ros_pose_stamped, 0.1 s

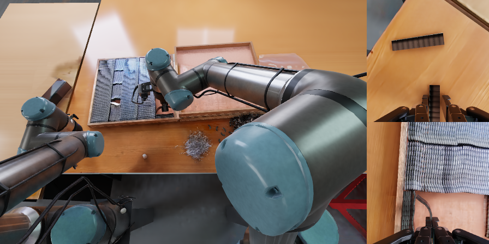R 466 111 51, 5 3 -100, 99 11 5, 4. L 311 450 13, 0 0 -100, 83 56 0, 25. Camera 48 24 787, 42 1 -91, -1 -100 -2
right_pose: {position: {x: 0.4655, y: 0.1115, z: 0.0509}, orientation: {x: 0.666, y: 0.746, z: 0.025, w: 0.008}}
right_gripper: {position: 0.0035}
left_pose: {position: {x: 0.3111, y: 0.4502, z: 0.0126}, orientation: {x: -0.470, y: -0.883, z: -0.001, w: 0.000}}
left_gripper: {position: 0.0251}

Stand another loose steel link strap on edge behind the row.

right_pose: {position: {x: 0.4680, y: 0.1088, z: 0.0480}, orientation: {x: 0.683, y: 0.730, z: 0.004, w: 0.004}}
right_gripper: {position: 0.0000}
left_pose: {position: {x: 0.3114, y: 0.4502, z: 0.0126}, orientation: {x: -0.470, y: -0.883, z: -0.001, w: 0.000}}
